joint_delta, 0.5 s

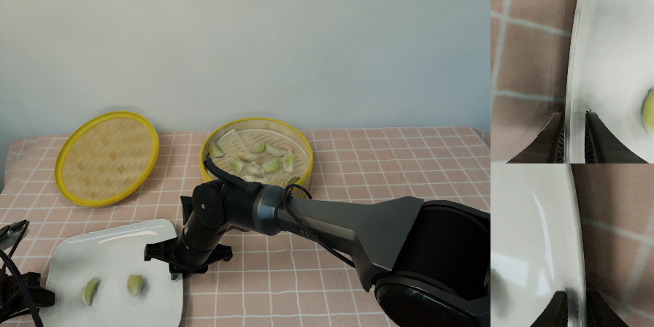R joints 52 136 -105 23 46 27, 279 165 20, -4 43 -90, 18 -88 -43, 11. L joints 47 102 -40 -43 48 64, 230 389 23, 24 -37 -90, 21 -88 42, 11. Camera 39 31 547, 69 2 -72, -1 -100 -3

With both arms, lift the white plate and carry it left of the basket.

R502503499483500508517 L500503504493499509517
